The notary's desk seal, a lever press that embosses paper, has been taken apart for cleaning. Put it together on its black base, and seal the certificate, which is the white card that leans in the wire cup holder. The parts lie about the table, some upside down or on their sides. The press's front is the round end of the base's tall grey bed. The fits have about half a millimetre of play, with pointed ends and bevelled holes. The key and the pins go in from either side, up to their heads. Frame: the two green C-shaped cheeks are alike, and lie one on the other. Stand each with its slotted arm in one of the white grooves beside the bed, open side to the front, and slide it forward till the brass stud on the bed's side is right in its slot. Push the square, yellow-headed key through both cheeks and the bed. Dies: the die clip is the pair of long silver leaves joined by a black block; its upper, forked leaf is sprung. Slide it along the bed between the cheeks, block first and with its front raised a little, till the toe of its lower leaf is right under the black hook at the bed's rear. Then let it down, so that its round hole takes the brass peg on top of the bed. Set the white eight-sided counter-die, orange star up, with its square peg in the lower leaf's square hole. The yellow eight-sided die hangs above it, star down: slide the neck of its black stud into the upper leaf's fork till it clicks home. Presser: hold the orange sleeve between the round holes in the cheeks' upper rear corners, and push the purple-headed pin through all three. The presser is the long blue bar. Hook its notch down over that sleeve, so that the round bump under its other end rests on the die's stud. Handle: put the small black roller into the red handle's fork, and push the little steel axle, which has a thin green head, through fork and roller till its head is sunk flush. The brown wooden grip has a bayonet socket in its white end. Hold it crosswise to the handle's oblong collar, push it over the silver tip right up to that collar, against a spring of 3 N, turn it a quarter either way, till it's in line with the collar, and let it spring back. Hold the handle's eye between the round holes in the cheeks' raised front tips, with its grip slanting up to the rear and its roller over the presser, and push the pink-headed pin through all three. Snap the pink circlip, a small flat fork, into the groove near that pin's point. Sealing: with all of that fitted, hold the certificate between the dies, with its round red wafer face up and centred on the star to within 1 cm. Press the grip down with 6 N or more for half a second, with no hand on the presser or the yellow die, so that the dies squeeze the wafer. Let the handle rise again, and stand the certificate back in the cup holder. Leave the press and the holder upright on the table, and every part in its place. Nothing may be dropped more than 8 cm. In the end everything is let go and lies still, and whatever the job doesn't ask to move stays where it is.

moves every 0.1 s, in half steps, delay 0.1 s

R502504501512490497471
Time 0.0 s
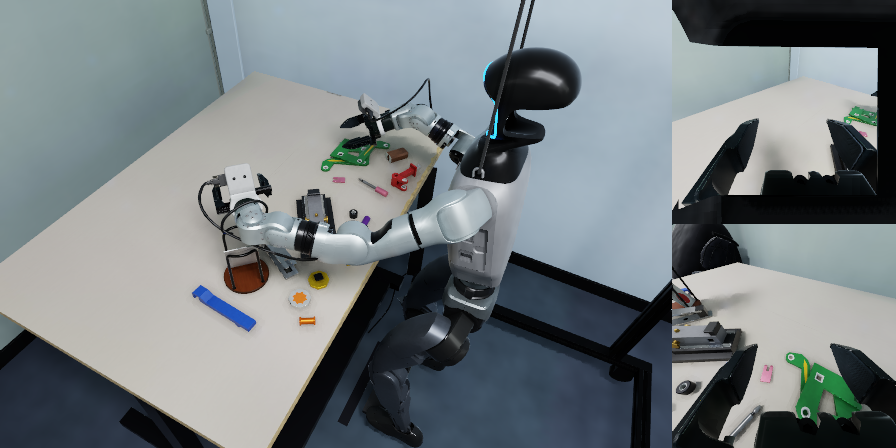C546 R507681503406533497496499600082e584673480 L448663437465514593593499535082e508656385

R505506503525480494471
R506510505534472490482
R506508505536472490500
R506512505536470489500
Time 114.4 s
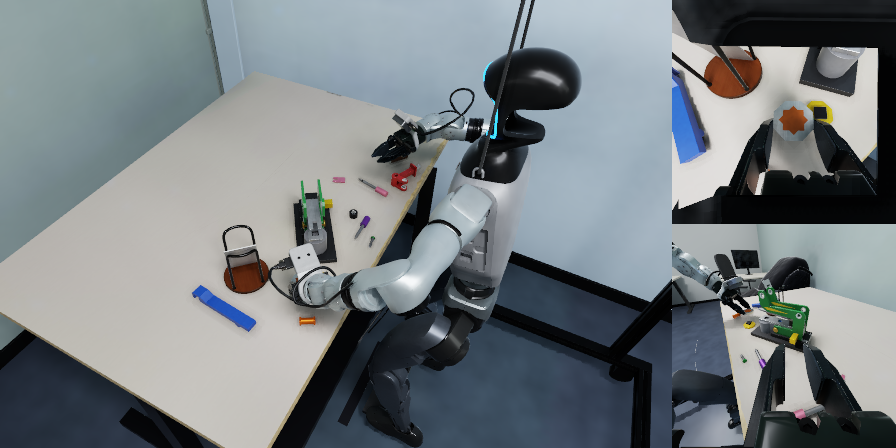C546 R528675473416515448448502585020e607665481 L483703398469570564591502542046e524637350

L523472553500526500490
L523470555500526500490
L517484535500516500490
L514488527500514500490
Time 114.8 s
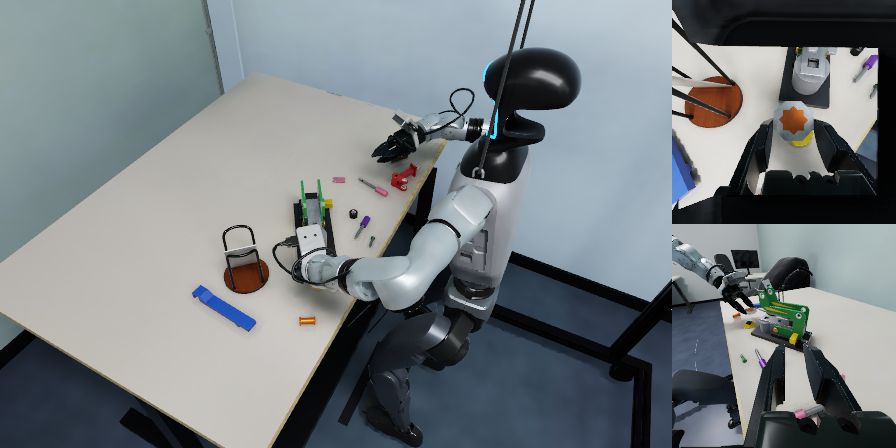C546 R528675473416515448448502585020e607665481 L487699406479570568596502528046e523637351

L511486528502514501490
L511484532502514501490
L511486528501512503490
L508488521501508503490
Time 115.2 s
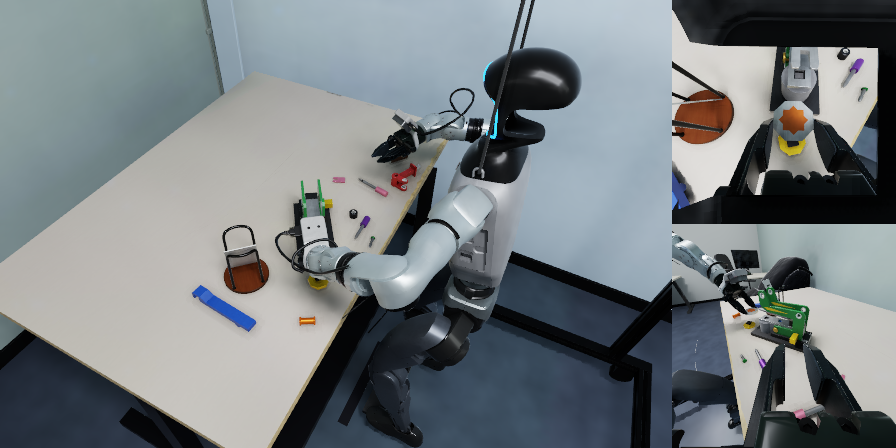C546 R528675473416515448448502585020e607665481 L489697411484570569598501521046e521638352

L504490520501506503490
L499492520
L499494521
L497494521502504501490
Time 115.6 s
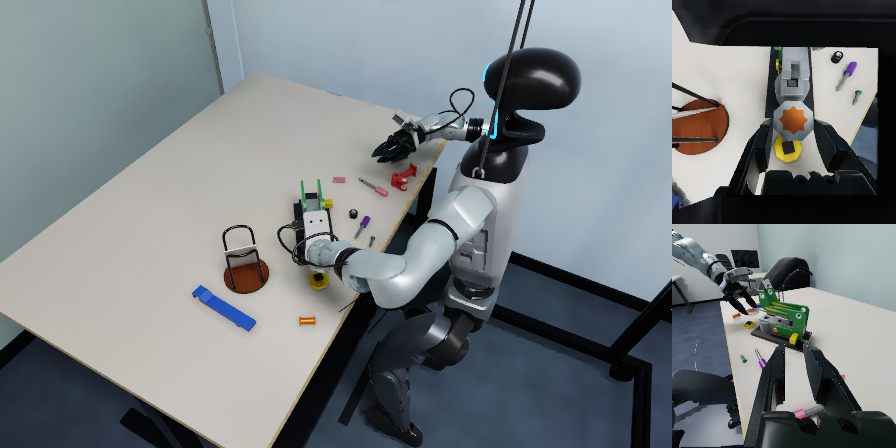C546 R528675473416515448448502585020e607665481 L490696414486570570598501518046e521638353

L496494518
L495494511
L496494505
L497494505
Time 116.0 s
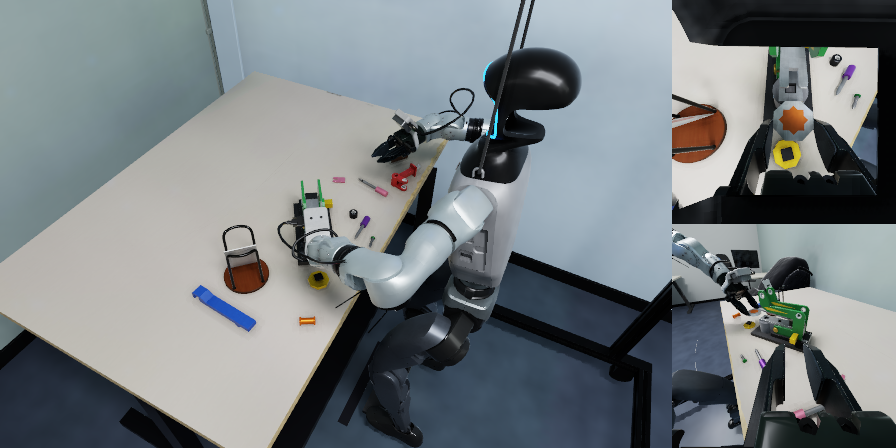C546 R528675473416515448448502585020e607665481 L491696416488570570599501517046e520639353

L497494505
L496494505
L496494503
L498496504
L499496502
